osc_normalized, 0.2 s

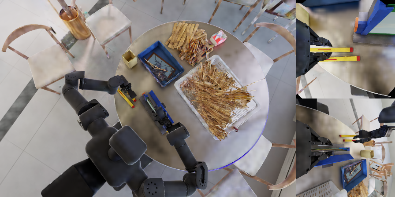R 334 77 186, 5 64 -77, 100 -10 -1, 23. L 266 369 59, 0 1 -100, -100 1 0, 24. Camera 182 -24 1450, 13 16 -98, 78 -62 0

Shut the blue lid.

[0.000, -0.001, 0.047, 0.003, -0.004, 0.000, 0.55, 0.000, 0.000, 0.000, 0.000, 0.000, 0.000, 0.55]
